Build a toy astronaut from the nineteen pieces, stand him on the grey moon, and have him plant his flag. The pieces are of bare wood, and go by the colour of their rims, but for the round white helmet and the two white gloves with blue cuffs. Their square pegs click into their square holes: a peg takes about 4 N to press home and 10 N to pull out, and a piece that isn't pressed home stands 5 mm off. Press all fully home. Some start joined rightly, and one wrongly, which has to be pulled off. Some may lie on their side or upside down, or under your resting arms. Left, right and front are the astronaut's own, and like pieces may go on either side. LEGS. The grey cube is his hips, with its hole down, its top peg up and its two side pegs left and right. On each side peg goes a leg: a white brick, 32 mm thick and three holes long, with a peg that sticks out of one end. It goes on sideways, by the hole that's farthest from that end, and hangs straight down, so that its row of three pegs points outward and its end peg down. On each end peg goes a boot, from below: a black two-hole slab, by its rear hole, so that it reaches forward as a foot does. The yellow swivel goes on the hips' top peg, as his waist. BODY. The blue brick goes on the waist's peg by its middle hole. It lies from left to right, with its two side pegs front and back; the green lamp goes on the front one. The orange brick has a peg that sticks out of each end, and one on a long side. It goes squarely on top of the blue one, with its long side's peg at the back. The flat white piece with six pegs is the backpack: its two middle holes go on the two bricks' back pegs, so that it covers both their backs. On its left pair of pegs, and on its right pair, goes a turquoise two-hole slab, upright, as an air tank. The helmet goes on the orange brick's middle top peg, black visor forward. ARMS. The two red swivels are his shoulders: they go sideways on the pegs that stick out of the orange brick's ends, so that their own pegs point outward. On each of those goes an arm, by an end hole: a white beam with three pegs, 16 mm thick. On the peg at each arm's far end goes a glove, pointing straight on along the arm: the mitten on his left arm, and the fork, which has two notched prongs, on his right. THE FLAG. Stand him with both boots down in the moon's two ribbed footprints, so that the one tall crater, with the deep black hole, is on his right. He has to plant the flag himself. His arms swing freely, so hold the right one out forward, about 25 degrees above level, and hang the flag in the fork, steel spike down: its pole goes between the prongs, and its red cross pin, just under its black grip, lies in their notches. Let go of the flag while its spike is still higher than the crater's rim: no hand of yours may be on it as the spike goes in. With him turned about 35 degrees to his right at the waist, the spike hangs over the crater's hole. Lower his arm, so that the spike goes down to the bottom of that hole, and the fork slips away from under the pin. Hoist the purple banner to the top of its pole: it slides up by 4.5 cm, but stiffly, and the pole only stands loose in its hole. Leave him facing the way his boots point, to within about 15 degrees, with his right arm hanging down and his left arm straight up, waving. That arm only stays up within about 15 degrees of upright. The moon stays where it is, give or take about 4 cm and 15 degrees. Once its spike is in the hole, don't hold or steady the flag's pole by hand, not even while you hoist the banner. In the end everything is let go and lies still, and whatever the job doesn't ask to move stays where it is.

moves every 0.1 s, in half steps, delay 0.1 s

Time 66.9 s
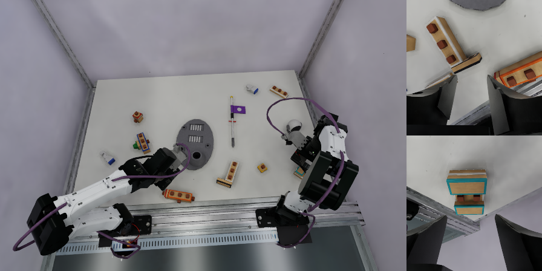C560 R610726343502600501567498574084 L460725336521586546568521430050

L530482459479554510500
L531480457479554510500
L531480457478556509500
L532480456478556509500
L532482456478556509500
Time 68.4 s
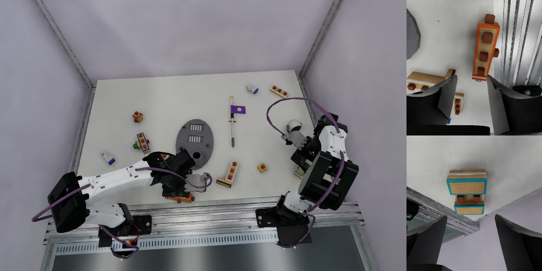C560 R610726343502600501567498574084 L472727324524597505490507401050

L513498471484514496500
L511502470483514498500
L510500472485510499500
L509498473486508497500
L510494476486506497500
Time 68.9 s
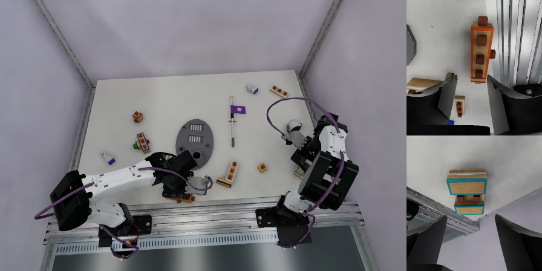C560 R610726343502600501567498574084 L472728323523597501484505401050

L509492478487506495500
L509492478488504496500
L509492478488504496500
L508492480488504496500
L506492485490502497500
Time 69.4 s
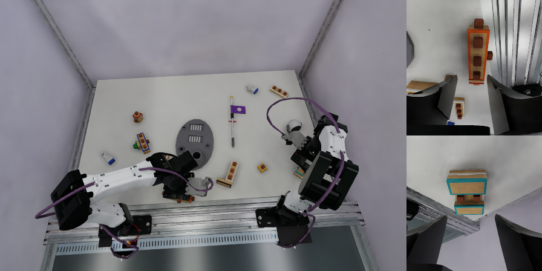C560 R610726343502600501567498574084 L473728321524597498482503402050

L503492490494500499500
L502492496
L500494500
hold
hold
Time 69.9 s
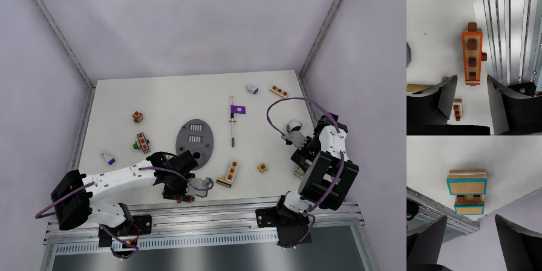C560 R610726343502600501567498574084 L474727320525597495481499402050

hold
hold
hold
L507514499504500497520
L518528496506498497520
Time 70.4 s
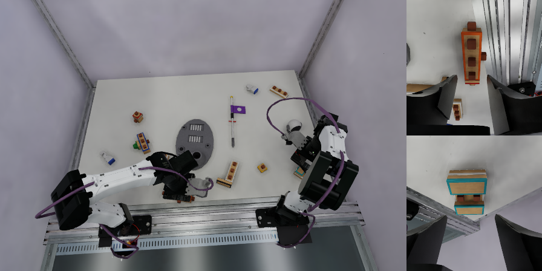C560 R610726343502600501567498574084 L474727319525597494481499402053

L521542495506498497514
L515554497505496498500
L505550503504494500500
L503544506504494500500
L503536506504496500500
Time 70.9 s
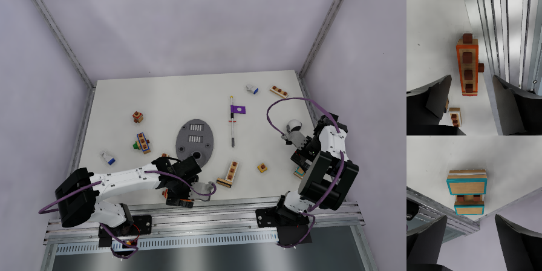C560 R610726343502600501567498574084 L477733318526596494480499402070

L500536504
L496536503
L495534502
L493528501
L493528501504498505500
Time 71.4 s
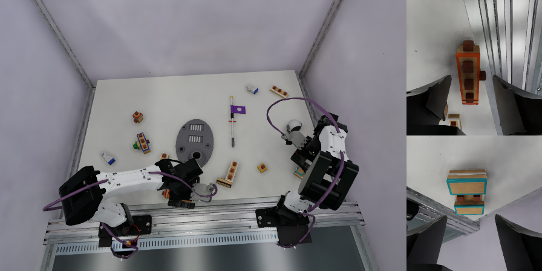C560 R610726343502600501567498574084 L478736318526596494481499402070

L493528501504498505500
L490526502504498505500
L489522503
L489516503
L489514503
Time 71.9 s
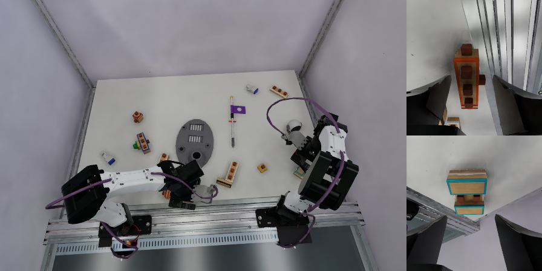C560 R610726343502600501567498574084 L478738317525597494480499402070

L487514503
L487514503
L489512503
L496506503
hold
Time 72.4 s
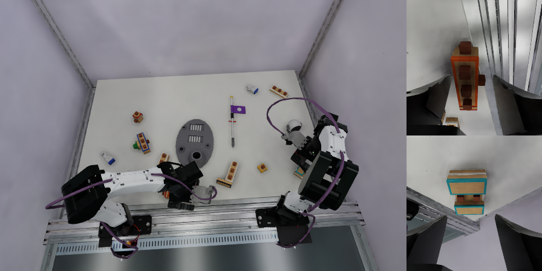C560 R610726343502600501567498574084 L477740317524597496481500402070

hold
hold
L498500499498500499460
L498498499498500499460
L498498499498500499460
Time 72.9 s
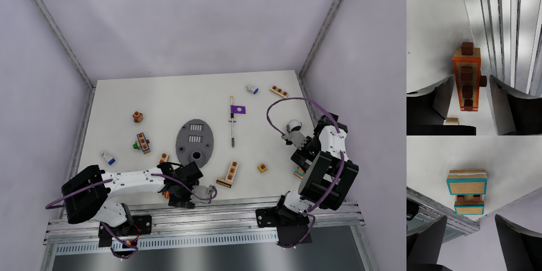C560 R610726343502600501567498574084 L477741318524597497481501402050

L500498500498500499460
L501498498498500499460
L501498498498500499460
hold
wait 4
L493478496498500504490
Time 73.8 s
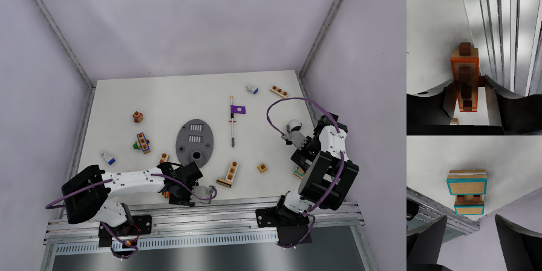C560 R610726343502600501567498574084 L477741318524597496481501402042

L484458492496500507490
L493434496498498504490
L509416505502496496490
L512430524502480496490
L503452538500466500490
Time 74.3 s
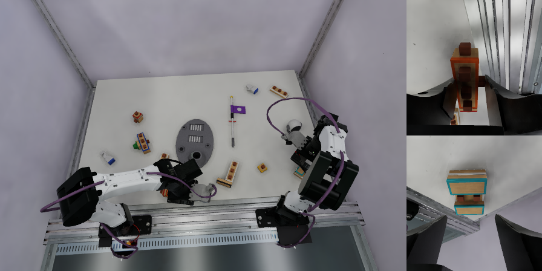C560 R610726343502600501567498574084 L476734317523597496482500402042

L492474550497452505490
L488484557498446508490
L488486562498444508490
L488488566501444507490
L487486570502444505490
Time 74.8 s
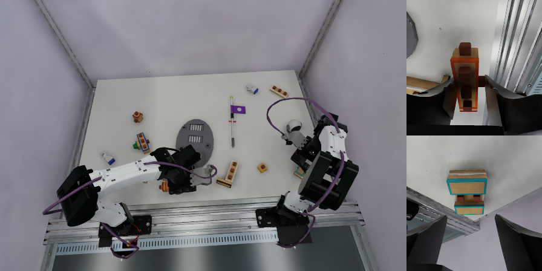C560 R610726343502600501567498574084 L476728325525597500509498400042

L487486570503444506490
L485488569503444506490
L483488568503446508490
L479490566503448508490
L478490565502448505490
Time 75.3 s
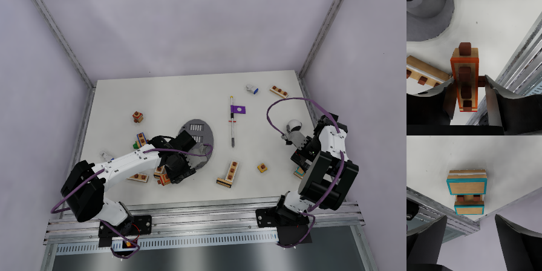C560 R610726343502600501567498574084 L474726335523597507537498407042

L477492562502450505490
L475490561502452505490
L475490561503454506490
L475492561503454506490
L471492560503452506490
